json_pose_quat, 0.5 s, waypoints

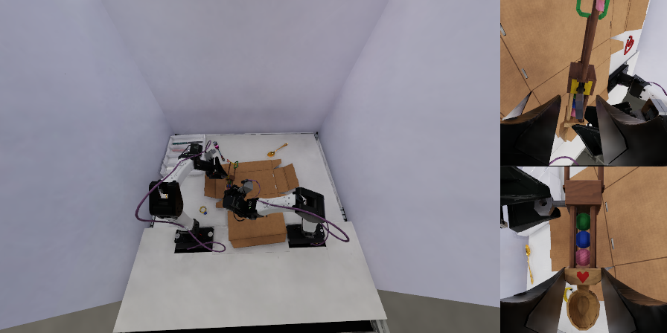R 200 111 127, 86 31 -40, -5 -75 -66, 40. L 295 147 154, 17 -75 -64, -2 -65 76, 42. Camera -167 16 957, 54 -3 -84, -3 -100 1
{"right": {"position": [0.200, 0.111, 0.127], "rotation": [0.297, -0.815, 0.194, -0.458], "gripper": 0.040}, "left": {"position": [0.295, 0.147, 0.154], "rotation": [0.415, 0.906, 0.028, 0.080], "gripper": 0.042}}

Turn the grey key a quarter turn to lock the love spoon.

{"right": {"position": [0.199, 0.108, 0.125], "rotation": [0.289, -0.820, 0.192, -0.456], "gripper": 0.000}, "left": {"position": [0.294, 0.146, 0.155], "rotation": [0.420, 0.904, 0.026, 0.080]}}
